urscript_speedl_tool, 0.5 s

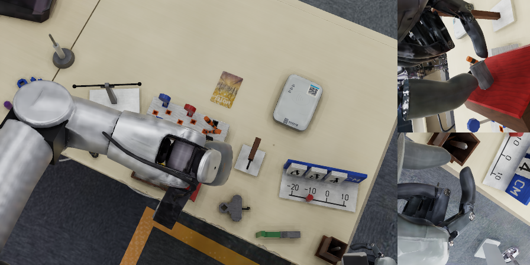R 309 1119 67, -63 65 43, 42 -18 89, 14, tips -39 152 33, -10 164 83, -19 121 31, -40 123 35, -59 115 34. L -16 1077 236, -50 71 50, -79 -60 7, 27, tips 44 -120 86, 41 -153 120, 16 -111 61, -1 -116 67, -23 -112 66. Camera 1228, 0 96 28, 100 0 0

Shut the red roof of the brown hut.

speedl(in_tool([0.000, 0.000, 0.000, 0.00, 0.00, 0.00]), a=5) # right
rq_move(192) # right
set_thumb([0.000, 0.000, 0.000]) # right
set_index([0.000, 0.000, 0.000]) # right
set_middle([0.000, 0.000, 0.000]) # right
set_ring([0.000, 0.000, 0.000]) # right
set_little([0.000, 0.000, 0.000]) # right
speedl(in_tool([0.000, -0.005, 0.005, -0.01, 0.00, 0.00]), a=5) # left
rq_move(233) # left
set_thumb([0.000, -0.001, -0.005]) # left
set_index([-0.001, 0.011, -0.003]) # left
set_middle([0.000, 0.000, 0.000]) # left
set_ring([0.000, 0.000, 0.000]) # left
set_little([0.000, 0.000, 0.000]) # left
